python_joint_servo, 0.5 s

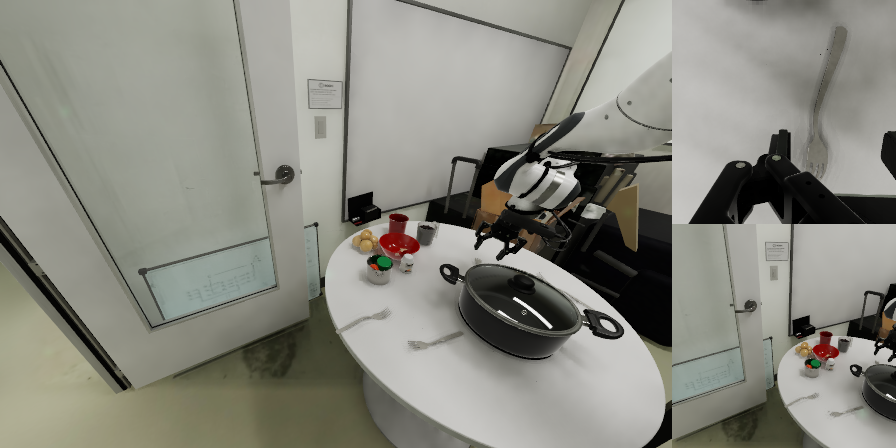R joints 12 71 -35 -88 81 136 -4, 638 -170 78, 17 23 -96, 87 42 25, 69. Camera 410 657 537, 72 -51 -47, -57 -82 1
arm.servo_j([0.206, 1.232, -0.605, -1.544, 1.408, 2.367, -0.064])
arm.gripper.move(0.069)

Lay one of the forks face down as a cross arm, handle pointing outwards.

arm.servo_j([0.307, 1.318, -0.744, -1.451, 1.196, 2.347, 0.322])
arm.gripper.move(0.070)
